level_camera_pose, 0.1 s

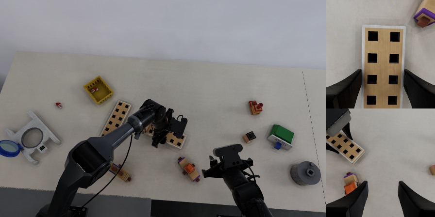R 198 806 153, -14 79 59, 97 0 23, 49. L 21 921 272, 22 97 -8, -41 2 -91, 63. Camera 966, 0 92 39, 100 0 0
R550701288486579559597500523049 L505730318522597492459502409063

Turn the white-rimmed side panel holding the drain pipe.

R550701288486579559597500523050 L505730315521597486442501418022
